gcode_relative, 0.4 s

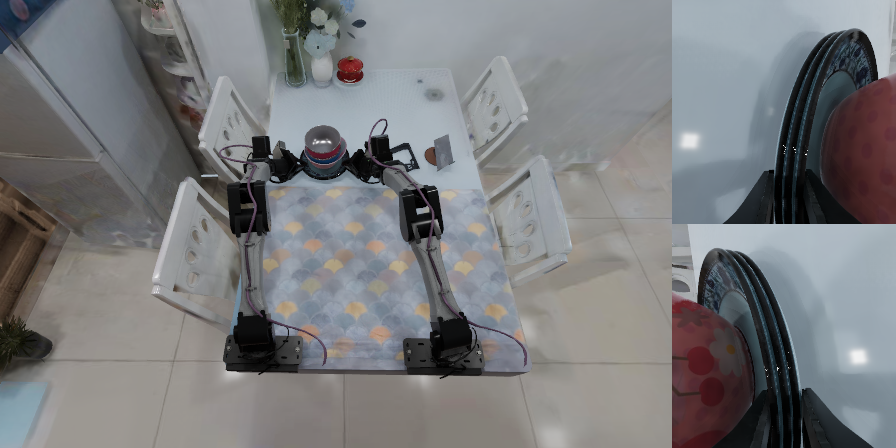R 643 19 25, 51 67 -54, -16 -54 -82, 14. L 642 178 21, 53 -67 -53, 16 -53 83, 14. Camera -191 31 976, 52 2 -85, 2 -100 -1

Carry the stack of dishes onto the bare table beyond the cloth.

T1 G91 G1 X-4.0 Y0.3 Z-20.4 A0.0 B2.3 C0.1 S0.0
T2 G91 G1 X-3.5 Y0.0 Z-19.9 A-0.1 B2.7 C0.1 S0.0
